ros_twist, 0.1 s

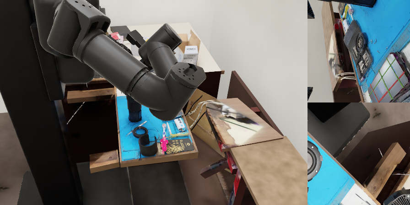R 169 61 197, -42 41 -81, 72 70 -2, 86. L 160 274 176, 69 -52 -50, 60 80 0, 90. Camera 102 -937 836, 12 79 -60, 99 -15 0

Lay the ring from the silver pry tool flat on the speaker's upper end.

right_twist: {linear: {x: -0.007, y: 0.000, z: -0.027}, angular: {x: -0.02, y: 0.03, z: 0.00}}
right_gripper: {position: 0.086}
left_twist: {linear: {x: 0.000, y: 0.000, z: 0.000}, angular: {x: 0.00, y: 0.00, z: 0.00}}
left_gripper: {position: 0.090}
